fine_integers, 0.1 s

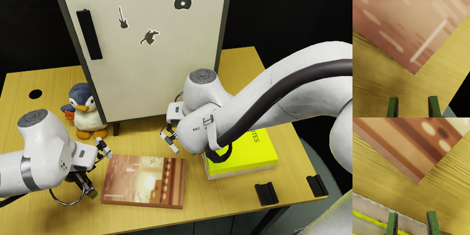R 379 -71 100, -3 4 -100, 86 51 0, 32. L 281 267 104, -13 -14 -98, -84 -50 18, 33. Camera -99 61 954, 58 -10 -81, -16 -99 0
37942,-7142,10022,-15265,-26936,-336,3213,28125,26745,10380,25706,-14533,-646,3286

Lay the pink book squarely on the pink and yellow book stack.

38006,-6515,9994,-15262,-26941,-325,3166,28107,27288,10379,25689,-14539,-668,3326
